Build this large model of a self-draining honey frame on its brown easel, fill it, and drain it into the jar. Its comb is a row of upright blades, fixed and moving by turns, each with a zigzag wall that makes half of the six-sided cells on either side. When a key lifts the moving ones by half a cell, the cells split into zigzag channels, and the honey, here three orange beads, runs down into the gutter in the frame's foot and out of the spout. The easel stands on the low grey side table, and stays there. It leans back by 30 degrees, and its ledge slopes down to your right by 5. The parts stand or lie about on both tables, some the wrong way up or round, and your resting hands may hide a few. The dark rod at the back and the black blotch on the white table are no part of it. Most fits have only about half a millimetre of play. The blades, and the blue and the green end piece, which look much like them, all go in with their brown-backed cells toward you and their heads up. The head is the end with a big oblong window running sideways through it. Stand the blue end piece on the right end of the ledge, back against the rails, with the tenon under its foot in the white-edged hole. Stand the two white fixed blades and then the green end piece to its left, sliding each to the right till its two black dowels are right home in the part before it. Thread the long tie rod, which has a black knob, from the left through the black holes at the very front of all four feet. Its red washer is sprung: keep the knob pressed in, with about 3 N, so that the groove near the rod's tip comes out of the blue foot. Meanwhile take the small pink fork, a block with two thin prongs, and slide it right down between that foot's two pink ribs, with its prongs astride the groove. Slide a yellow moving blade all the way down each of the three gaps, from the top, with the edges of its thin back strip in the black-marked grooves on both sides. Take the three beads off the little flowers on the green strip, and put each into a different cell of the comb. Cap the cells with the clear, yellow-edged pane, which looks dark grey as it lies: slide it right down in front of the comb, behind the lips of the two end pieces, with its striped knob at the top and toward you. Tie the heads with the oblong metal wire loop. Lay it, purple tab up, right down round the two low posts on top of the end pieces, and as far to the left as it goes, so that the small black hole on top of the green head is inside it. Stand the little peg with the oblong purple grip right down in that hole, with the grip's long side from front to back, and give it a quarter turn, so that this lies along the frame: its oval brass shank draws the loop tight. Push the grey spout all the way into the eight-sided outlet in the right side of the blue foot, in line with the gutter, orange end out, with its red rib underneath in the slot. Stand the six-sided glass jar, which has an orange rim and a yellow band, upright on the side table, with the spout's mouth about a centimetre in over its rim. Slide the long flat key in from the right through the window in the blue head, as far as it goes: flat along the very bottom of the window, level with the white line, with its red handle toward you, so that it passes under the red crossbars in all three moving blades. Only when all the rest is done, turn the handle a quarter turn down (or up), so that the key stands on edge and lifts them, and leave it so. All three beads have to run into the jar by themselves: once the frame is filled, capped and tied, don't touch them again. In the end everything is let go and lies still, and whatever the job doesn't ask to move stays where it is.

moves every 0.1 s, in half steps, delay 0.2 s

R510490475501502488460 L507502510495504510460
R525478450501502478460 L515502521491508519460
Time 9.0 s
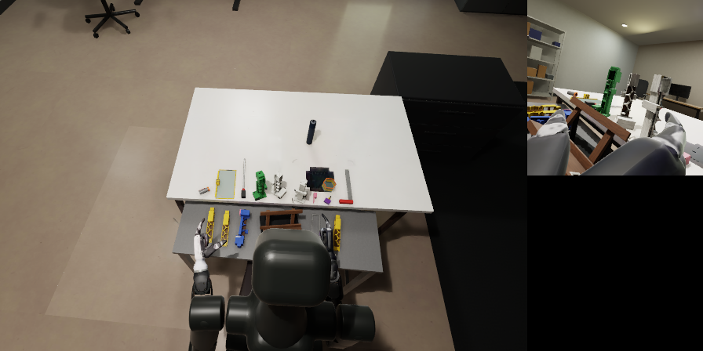C558 R562800368426475563568477570102e578810260 L457774351570472565429474565101e451808247

R534476436500504474476 L520500525490510523471
R540480433500506468491 L524502530490512527486
R540480433500506464500 L528510534488514531500
R531486452500504474500 L522506525491510521500
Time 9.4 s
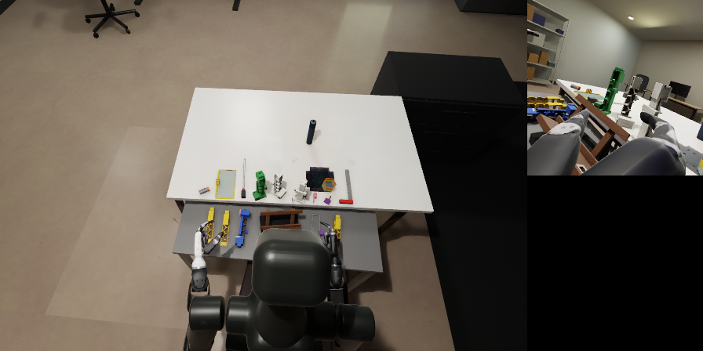C558 R566794358425485564565465568052e581809252 L459776355576489564436470570046e445807250

R531486456500502472500e551480454 L522506525492510523500
R535480452500504464500e559474450 L526516532486514529500
R543474451501506458500 L529520538484516533500
R543476455501506458500 L529518540486516535500
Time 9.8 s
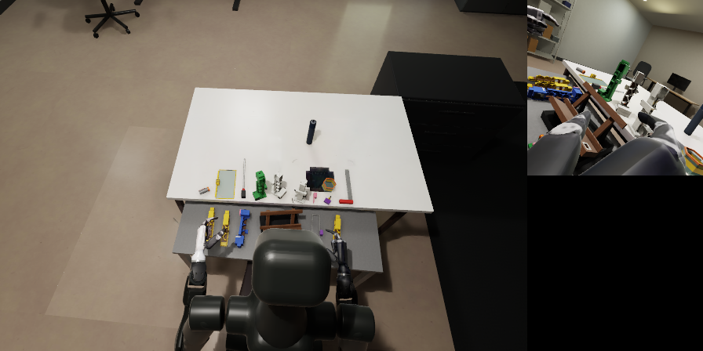C558 R572790349425500566558451566052e588806243 L463780361580510559447467578046e437806258

R537478461501506460500 L529522540484516535500
R534478468503504460500 L527524542484514535500
R532478476503504460500 L529526542484514535500
R533478482503506460500 L531526542484514531500
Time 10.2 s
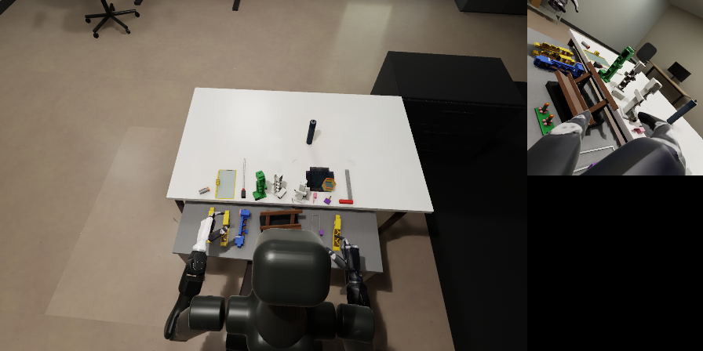C558 R579785341431518570545435562052e597801235 L467786368579537549463465586046e431804269

R529476490503506460500 L533520546485510521500
R526474498505504460500 L531524544486512527500e541504577
R525476512507504459500 L531526544486512529500
R524478526507504459500 L535528544484514529500
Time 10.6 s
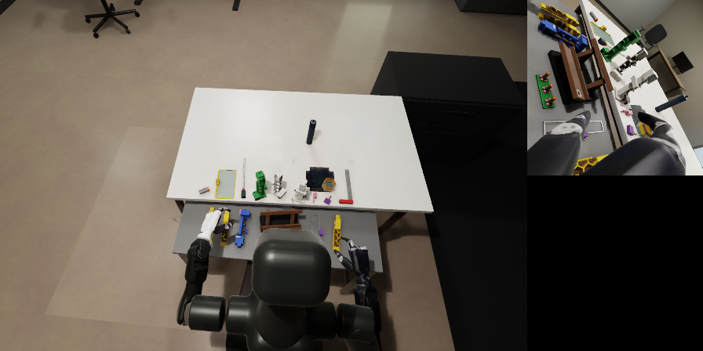C558 R585781339441534573528423558052e603798233 L471795375569562537478470593046e438806282

R513484519505502478500 L537534542482516531500
R505486510504500494500 L533534544484516531500
R502494502 L533538544484514533500e527484570
R504496502 L531542542484514533500e541486569
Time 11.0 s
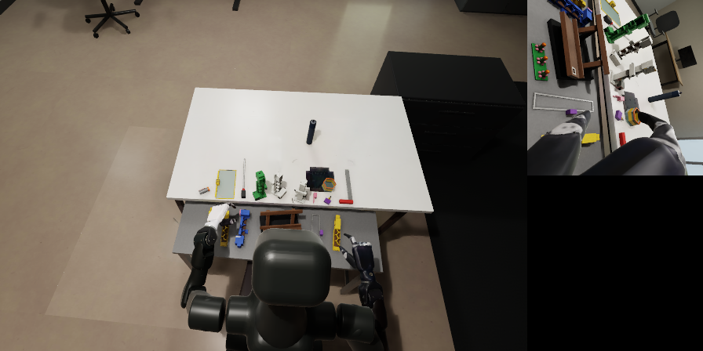C558 R587779342449541575516418555052e608797236 L476803383556580523492478597046e440804295

R504496502 L541540539484516527500
R504498502 L538538535484514527500
R502498500 L528526528489510521500e541490543
L525522518495508512500e550500525
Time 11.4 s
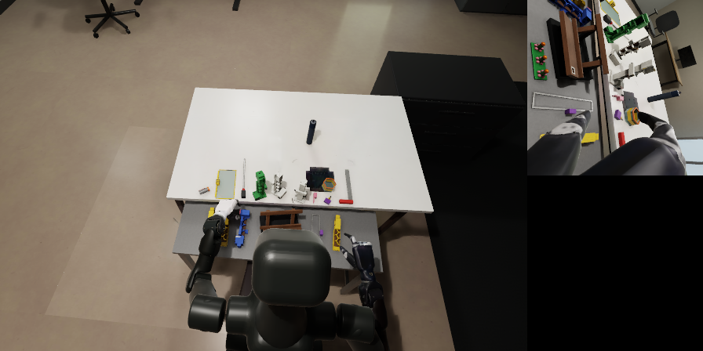C558 R587779342449542575516418556052e608796236 L479813390537592509502490599046e445801306

L527524512494506504500
L523524508494506504500
L515520507496504506500
Re490506501 L515512507498504504500e534504506
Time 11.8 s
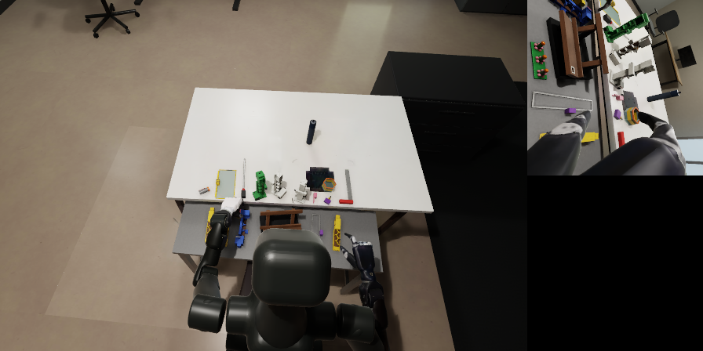C558 R588779342449542575515418555052e608796236 L482818393531595504507494600046e450801310

Re488506501 L515512507498504504500e538504505
L520512505
L518512503496502502500
L512512505
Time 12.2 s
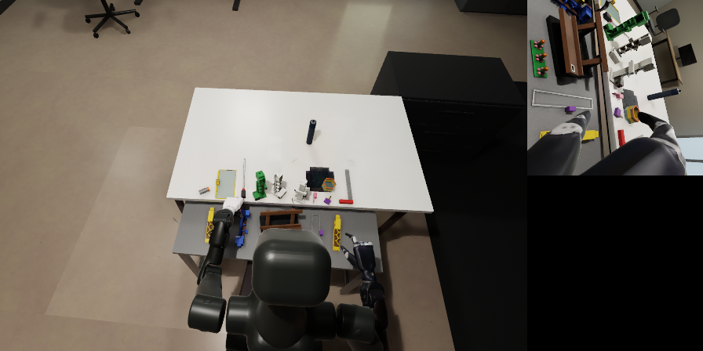C558 R588779342450542576516418556052e607797236 L483821394527596502509495600046e454801311

L512506505498504502500
L510500503
L510496501e516500503
L508498499e516502501
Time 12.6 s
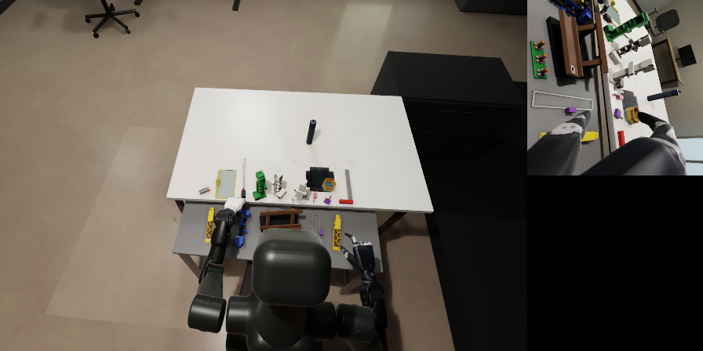C558 R588779342449542576516418556052e607797236 L483823395526597501509497600046e456801312

L512500499
L508500499
L506500500
L504500500
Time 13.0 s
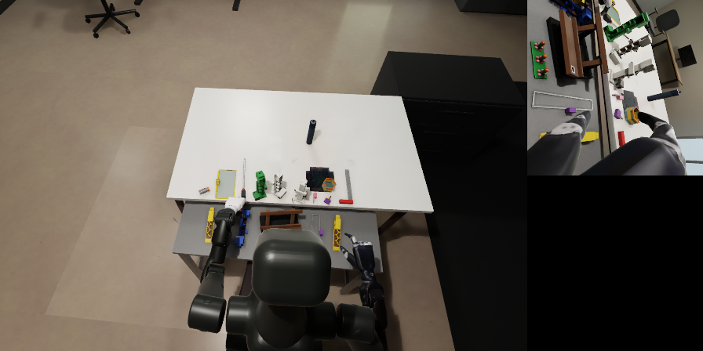C558 R588779342449542576516418556052e607797236 L484823395525597501509497599046e457801312

hold
hold
hold
hold
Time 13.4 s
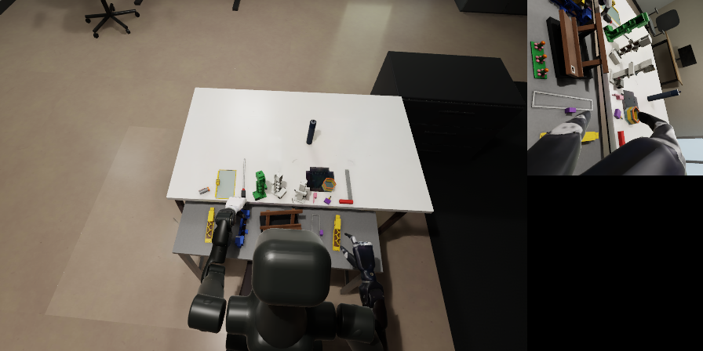C558 R588779342449542576516418556052e607797236 L485823395525597500510497599046e457801312

hold
L500508498
L500516498
L500520498
L500518498
L500518498
L502516500
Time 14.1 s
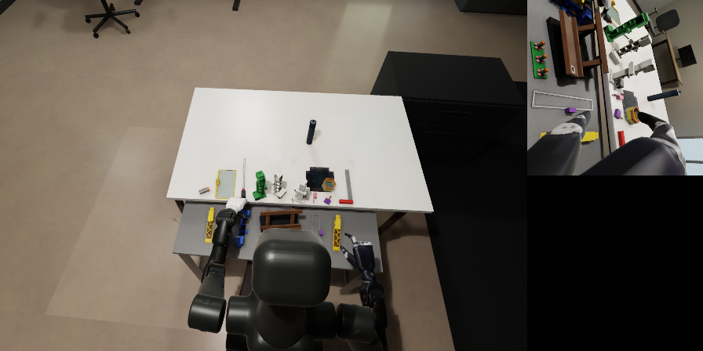C558 R588779342449542576516418556052e607797236 L485825395526597500510497599046e458801311

L502518498e516506493
L502512498e516506493
L504506498
L500500500
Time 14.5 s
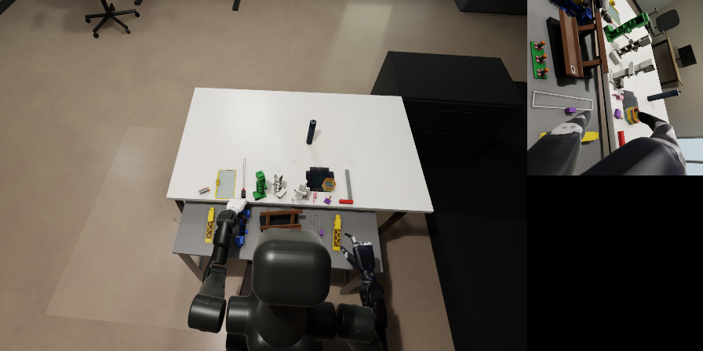C558 R588779342449542576516418556052e607797236 L485828395525597500511497599046e459802311

L498500500500498500460
L498500500500498500460
L500500500500498500482
L500500500500498500481
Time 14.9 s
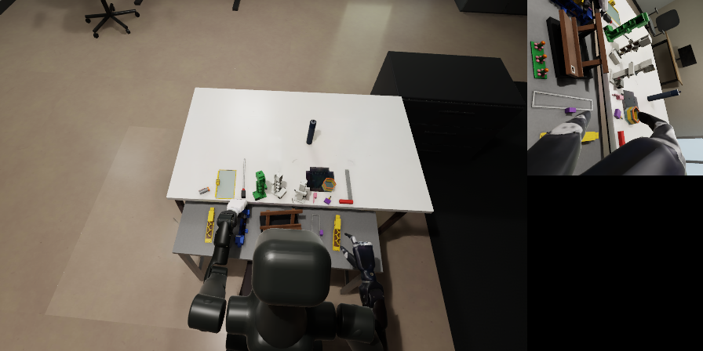C558 R588779342449542576516418556052e607797236 L485828395525597500510497599025e460802310

L500500500500500500481
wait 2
R474494508507492512500 L498482502
R449486517516484523500 L494462504502498500490
R437480522518482529500 L492440507506502494490
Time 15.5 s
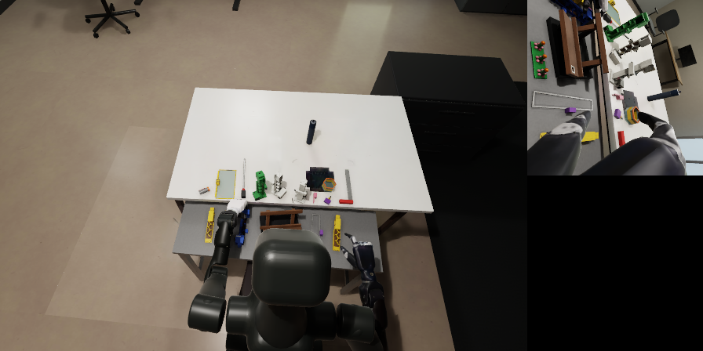C558 R586779342447540575516418555052e606798238 L486828394525597499510498599025e460802311

R439478524518484529500 L493426509509508487490
R441476522518484529500 L492420507511514481490
R443478522516484529500 L494418504512516477490
R461484517509490519500e498508530 L492440507511510483490
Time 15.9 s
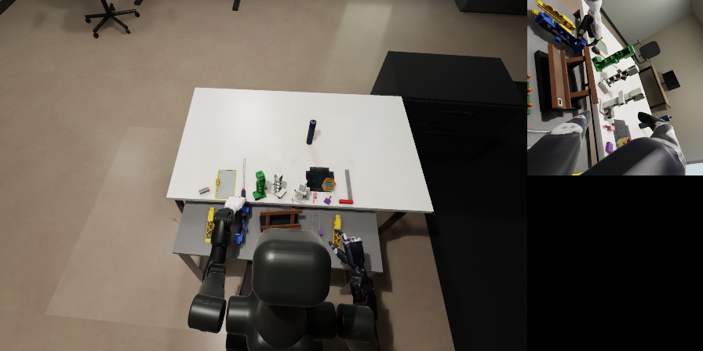C558 R574775346432520571525415547052e601802244 L485816394534594501514494599025e457801312

R459482517509490519500e502506534 L500442502511510481490e462488509
R453480519513486521500 L514432495512516473490e458486507
R465486516509488515500 L502448500511510485490
R459484517509488519500 L502448498509508483490
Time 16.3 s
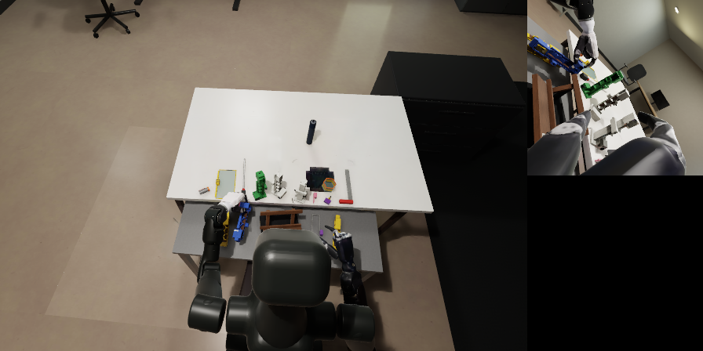C558 R564772349424504565533416543052e598805250 L487804393550586503522484596025e452799314

R449478519512486523500e491508549 L516432493510512473490
R455482517509488519500e505504542 L512446495509510479490e476490504
R459482519509488517500 L512446493509508479490e472490504
R453480523509486521500 L513436487508510475490
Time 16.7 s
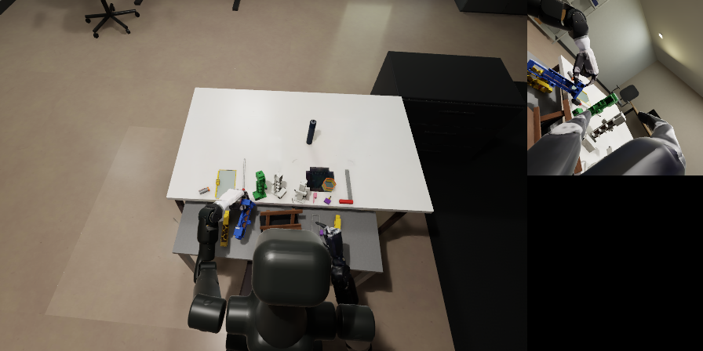C558 R554769351419489557540418541052e595807258 L489794392563578503525476594025e449798314

R455484517507488518500e493502549 L511448489507508480490
R451478519507488520500e496500554 L509446489506508478490
R445478524509484519500 L513432483506510470490e486494501
R457480521507486516500 L509444487506506476490e482494501
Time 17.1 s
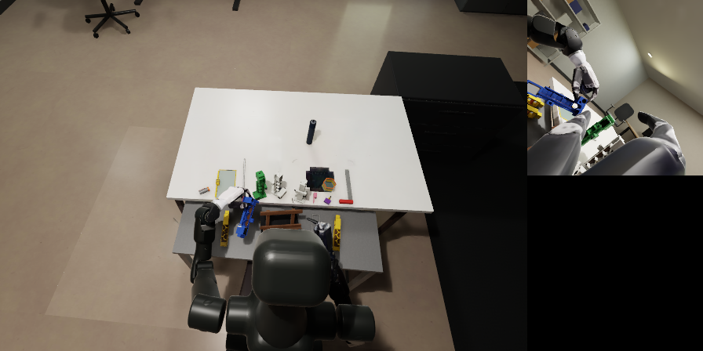C558 R545766354416476549547422541052e592808267 L491784390574567502526468591025e446797314

R449476519505486518500 L501450490505504480490
R439474522507484522500e481494569 L505442486504508474490
R441476520507484520500e489490571 L505446486504506476490
R445472524507488512500 L505450486503504478490
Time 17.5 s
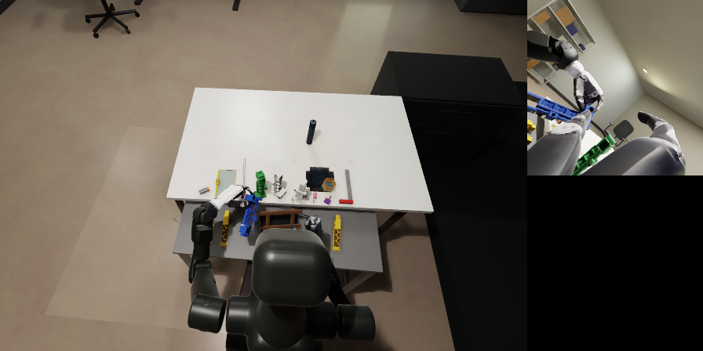C558 R535763358416463539552427544052e588808277 L493773387586552500524461589025e445797314

R444470526505490512500 L505446484500506474490e500500500
R433470521503488514500e466486564 L503446484502506474490e498498500
R459478513503492510500e493486551 L499440484502506470490
R488488507 L497430482500506464490
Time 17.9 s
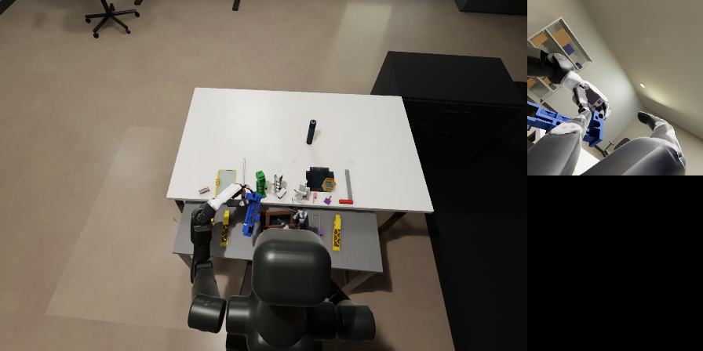C558 R525759361416457532554429545052e584807286 L494764384592538497521457588025e447797314

R507498508 L495428484497504460490
R506504506 L495432484497504462490
R504504504e527490516 L495454490498502474490
R504502502e531486520 L495460492499502478490
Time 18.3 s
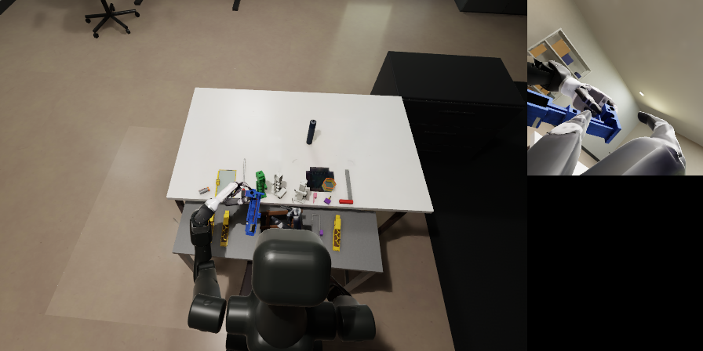C558 R521757362416454528554429546052e584805293 L493751380599512493512455589025e450798314

R504500502 L493460492496502476490
R504498502 L493460492498502476490
R498502498 L498470494499502482490
R498502498e521488519 L498476496499502484490e500502498
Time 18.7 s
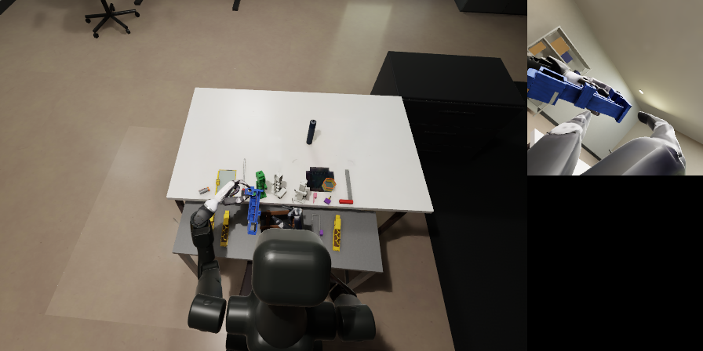C558 R522757363416454529555430546052e587804294 L491744379600497492506456590025e454799314

Re523486520 L496476496499500486490e494502496
R502498502 L496484496497500488490
R502498502 L496484496497502488490
L496482496497502488490
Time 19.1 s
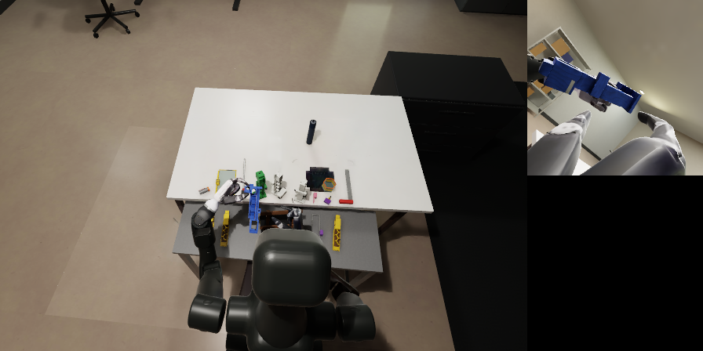C558 R522757363416454529554430546052e588803296 L491740378599487492502457590025e455799314

L496480496497502486490
L496484496499500490490e490502495
L498492498e484500495
Re509494507 L502500496
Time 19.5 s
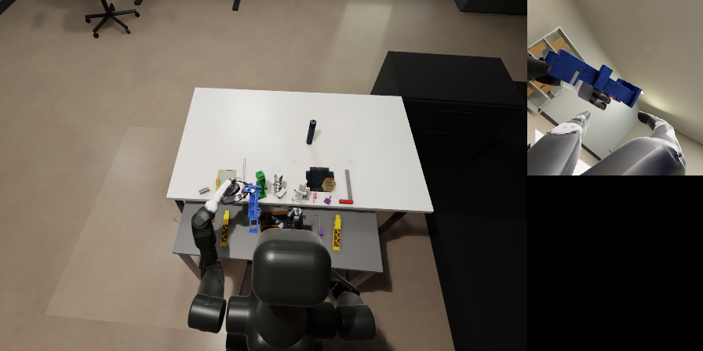C558 R522757363416454529554430546052e589803297 L490737378597478491499459591025e456800314

Re508496505
L500496498
L500494498
L500496498
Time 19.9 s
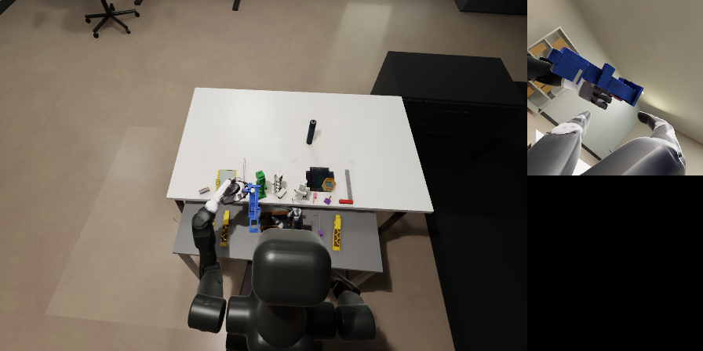C558 R522757363416454529555430546052e590802297 L490738378597479492499459591025e455800313

hold
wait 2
R502502500498502500500 L494486500493502484490
L486474499486502471490
L484476501482502465490
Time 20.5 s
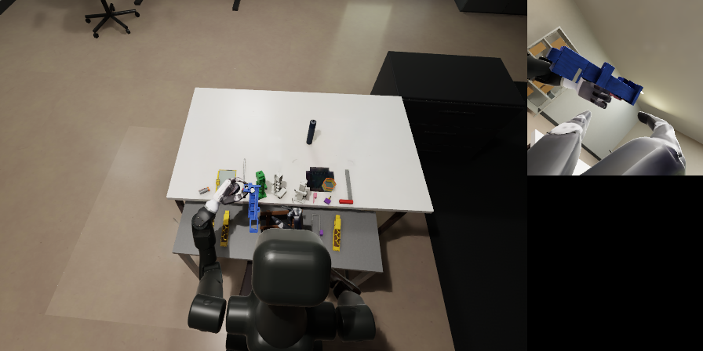C558 R522757363416454530555430546052e590802297 L489736378597475491498460592025e454800313

L488488503482502469490
L489500509478500471490
L491500509478502469490e484510477
L495508508478502471490
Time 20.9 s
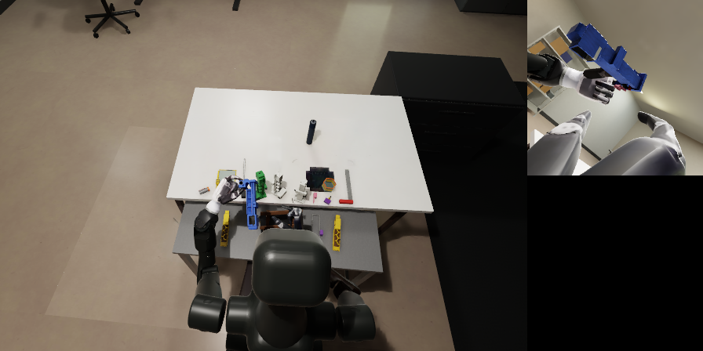C558 R522757363416454530555430546052e590802297 L485731378586449495490474596025e453801310

L495512510476502472490
L499518512474502470490e515514479
L503524514474502472490
L507532514474504474490
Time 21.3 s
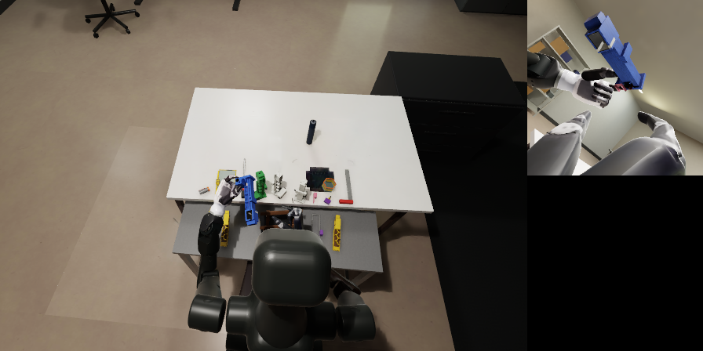C558 R522757363416454530555430546052e590802297 L483732381573432504487493599025e454803306

L509534513474504472490e526514476
L513542513470504474490
Re507496508 L519548513470504474490
Re506496506 L527556512470504474490
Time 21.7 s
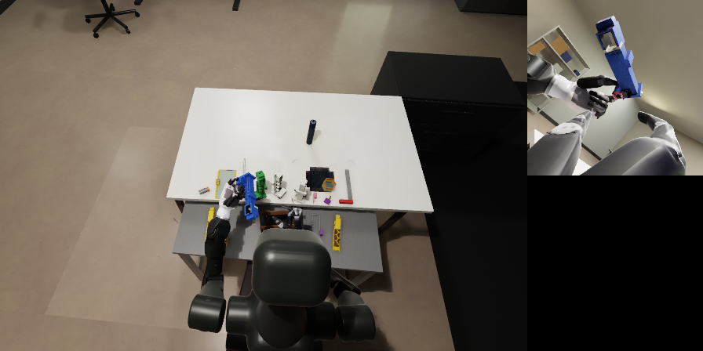C558 R522757363416454530555430546052e590802297 L484738384558421518489514598025e459806302

L533562514468506474490e520512473
L539568513466508476490e506510474
L539572509469506484490
L524548504481504489490
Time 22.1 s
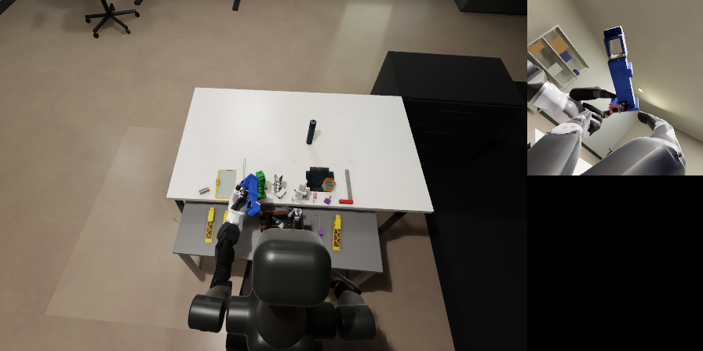C558 R522758363417454530555430546052e590802298 L490749387544417533498536593025e466808297

L530546502481504487490
L536554504477504486490e501504484
L536550502479504485490e489504489
L542556499479506491490
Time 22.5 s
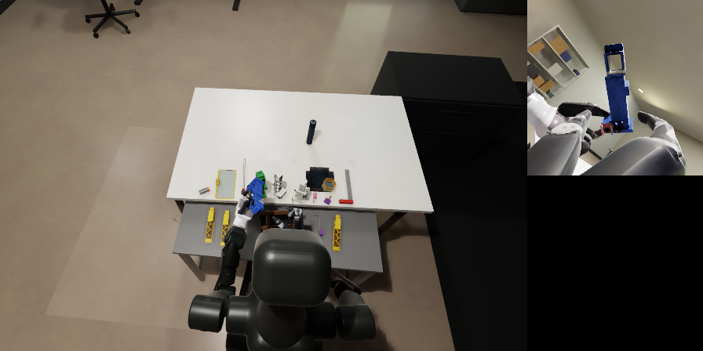C558 R522757363416454530555430546052e591802298 L495760388536419546504550586025e469810293

L540558501479504491490
L544558499479504489490e513504487
L532538498487504491490e496502496
L528528496492504497490
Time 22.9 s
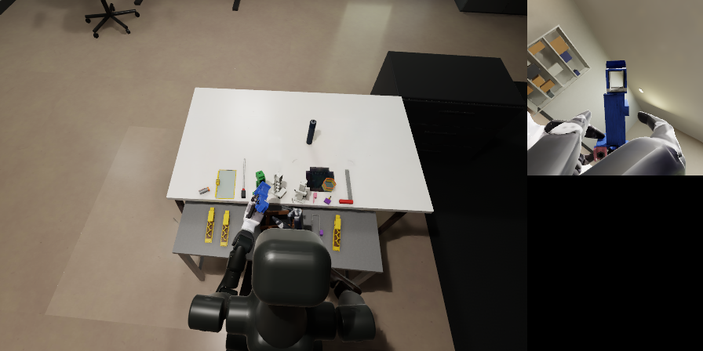C558 R522758363416454530555430546052e591802298 L503771389532424556510562578025e470810291

L524528498492502497490
L526526496492502497490
L524522496494502496490
L518518497496502496490e498500500
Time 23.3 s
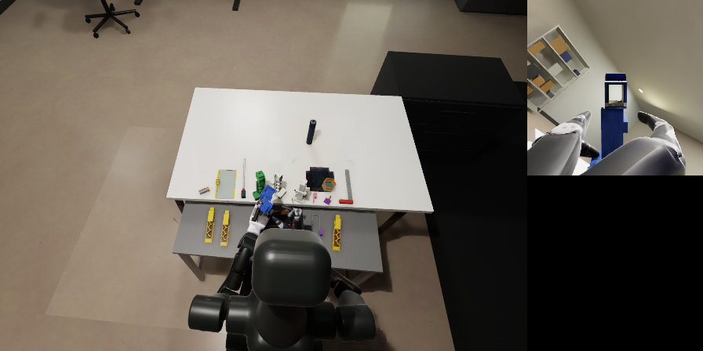C558 R522758363416454530555430546052e591802298 L507776388531426560513566574025e471810290

L516514497e494500502
L516510497498502500490
L512508499498502498490
L510508499
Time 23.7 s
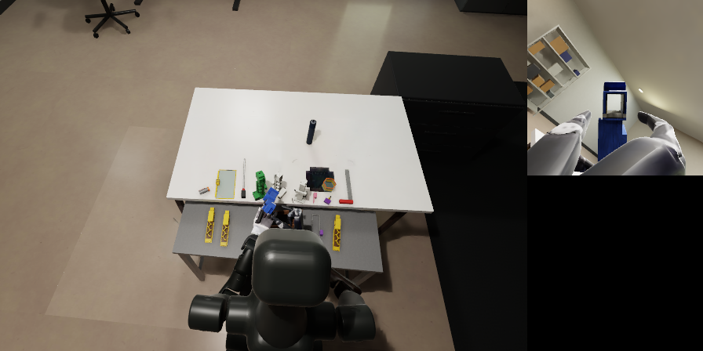C558 R522758363416454530555430546052e591802298 L510780388530428562515568571025e472811289

L512510499496502498490
L510506497
L506500498
L504498498e492500505
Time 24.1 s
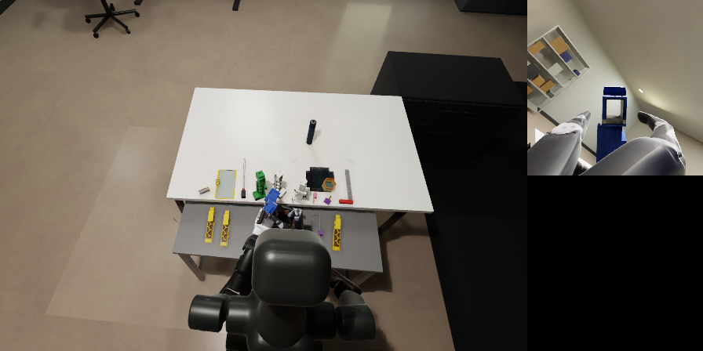C558 R522758363416454530555430546052e591802298 L512782388530429564516570570025e472811289

L504498500e492500505
hold
hold
hold
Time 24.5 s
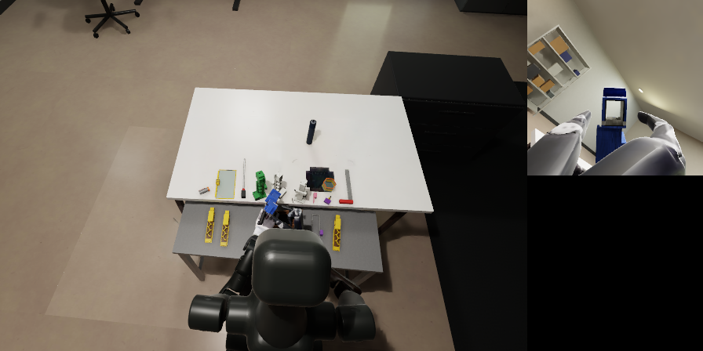C558 R522758363416454530555430546052e590802298 L512782388530429564517570569025e472811289

R488498507498500498500
R479496511
R480496507
R478496507
R481496509498500500500
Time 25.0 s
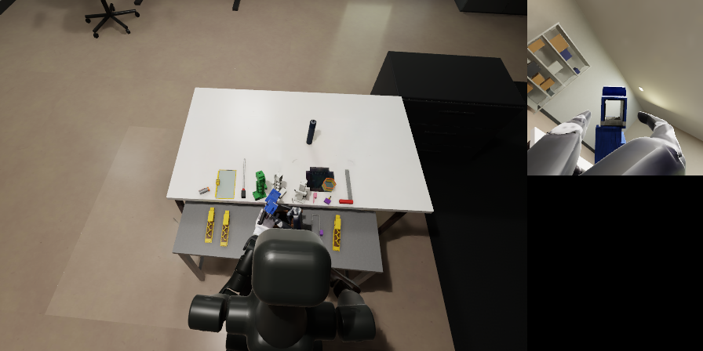C558 R520757364416455531555430546052e589801299 L512782388530429564517570569025e472811289

R480496507
R486496503
R486496503
R484494505
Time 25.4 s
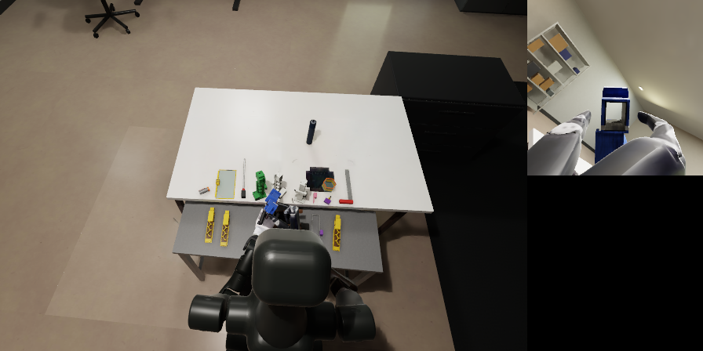C558 R518756365417455532555431546052e587801301 L512782388530429564517570569025e472811289

R482492503
R484494503
R490498501
R494500498
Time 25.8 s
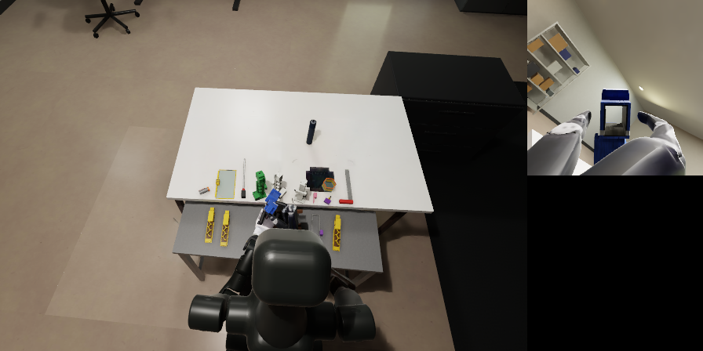C558 R516755366417455532555431546051e585801302 L512782388530429564517570569025e472811289

R496500498500498498460
R496500498500498498460
R496500500500500498476
R496500500500500500476
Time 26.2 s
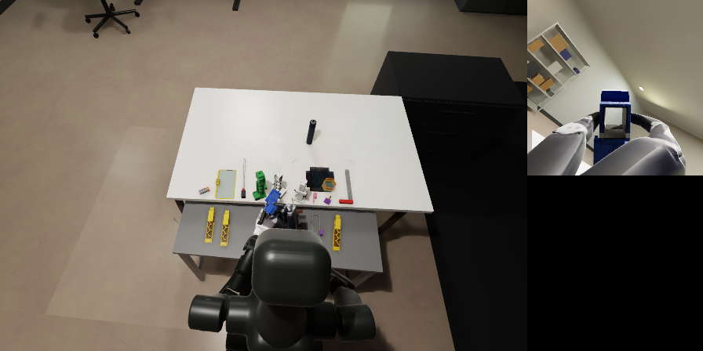C558 R515755366416455531555430547030e585801302 L512782388530429564517570569025e472811289

R498500500498500500476
hold
hold
hold
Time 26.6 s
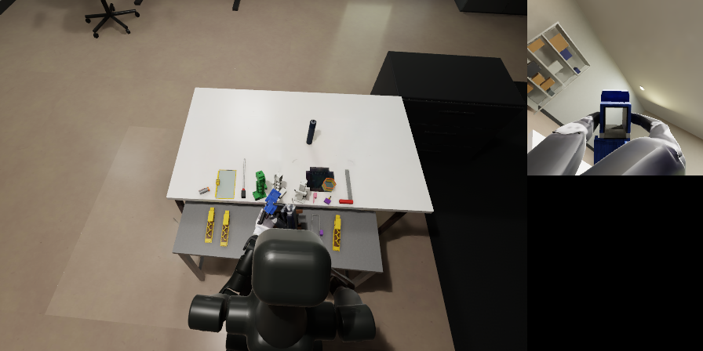C558 R515755366416456532554430547030e585801302 L512782388530429564517570569025e472811289

hold
L500500500500500500518
L500500500500500500518
L500500500500500500513
hold
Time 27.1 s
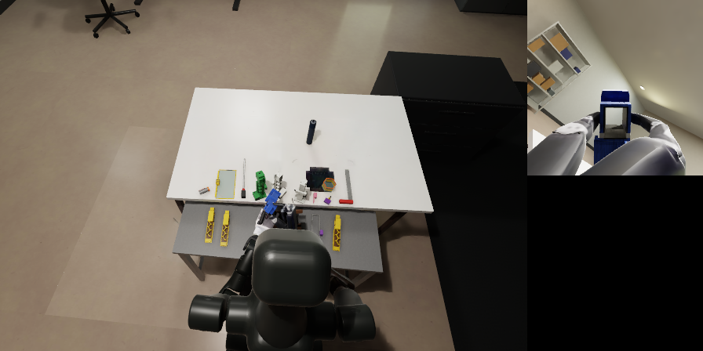C558 R515755366416456532554430547030e585801302 L512782388530429564517570569030e472811289

hold
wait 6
R518508497498498500490 L493512488
R534514494 L489522479
R538512503486492499490 L482532471506496504500
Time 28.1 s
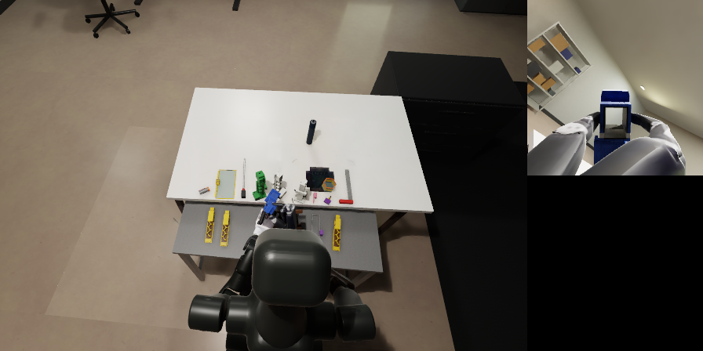C558 R515755366416455531554431548030e586801302 L512781387530428563518569570032e471811288

R537508518476488500490 L478538469509494509500
R540508523472486500490 L472528476515490515515
R544512527468486500490 L469514480521488519515
R544514525468484498490 L469508482525488520508
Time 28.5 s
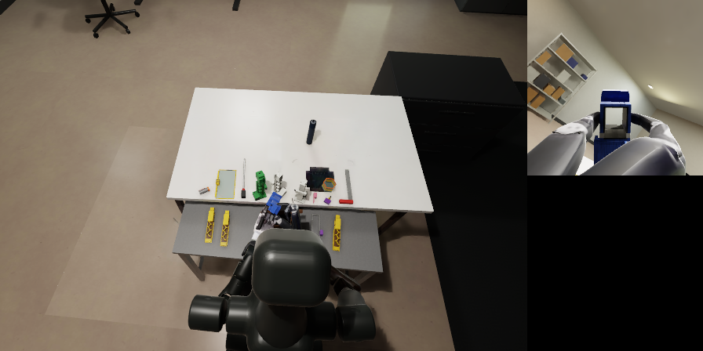C558 R521756367414457529551441563030e593800300 L510786382533425558511564576038e468812283

R542510521472480498490 L471508482526488524500
R542514523472482498490 L471512484522488527500
R542518525470482498490 L469510484522488529500
R542518525470482498490 L469508482522490531500e491502479
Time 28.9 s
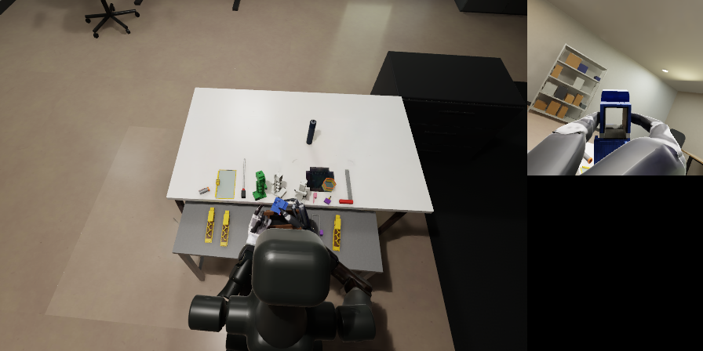C558 R529760373411463527542461582030e602796300 L504785378541421545495547588043e464812280

R542520527470482498490 L467508482520490531500e496502476
R544524527470482498490 L461508485516486529500
R544526527470482498490 L463506484516486531500
R546528529470484498490 L461502483516488533500
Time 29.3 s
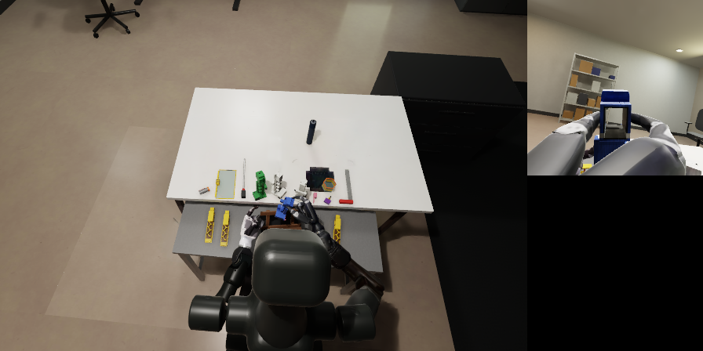C558 R535765377408466521528484595030e612790301 L499785375556425535481530593043e461812277

R546528531470484498490 L461504483516488533500e486500477
R546530531470484498490 L463502482514488535500e492500472
R546532531470482498490 L463504484510486531500
R544536531470482498490 L465502482510488533500
